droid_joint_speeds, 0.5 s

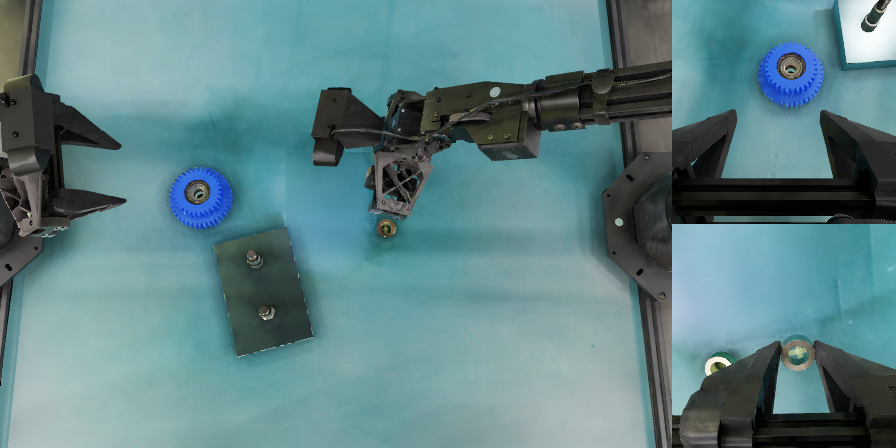R joints -11 14 25 2 38 -1, 68 -69 42, 3 21 -98, 98 -18 -1, 24. L joints 9 -56 74 1 27 -2, 36 259 129, 12 -67 -73, -99 -17 -1, 63. Camera -173 11 805, 22 -3 -98, 1 -100 3

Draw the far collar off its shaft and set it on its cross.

[0.00, 0.05, 0.01, 0.01, -0.06, -0.02, 1.00, 0.00, 0.00, 0.00, 0.00, 0.00, 0.00, 0.00]
